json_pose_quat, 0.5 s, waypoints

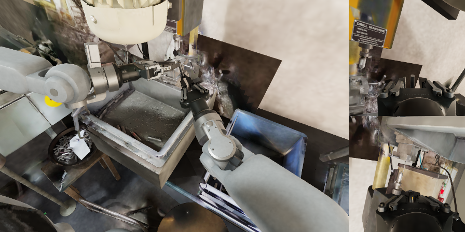R 583 70 417, 58 81 7, -78 57 -26, 10. L 566 96 465, 91 -41 -10, -37 -89 28, 30. Camera 179 -199 774, 52 40 -75, 61 -80 0
{"right": {"position": [0.583, 0.070, 0.417], "rotation": [0.687, -0.389, 0.561, 0.248], "gripper": 0.010}, "left": {"position": [0.566, 0.096, 0.465], "rotation": [0.234, 0.741, -0.050, 0.628], "gripper": 0.030}}

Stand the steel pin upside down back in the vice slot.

{"right": {"position": [0.584, 0.071, 0.417], "rotation": [0.474, -0.061, 0.680, 0.556], "gripper": 0.000}, "left": {"position": [0.500, 0.136, 0.472], "rotation": [0.221, 0.731, -0.121, 0.634], "gripper": 0.031}}
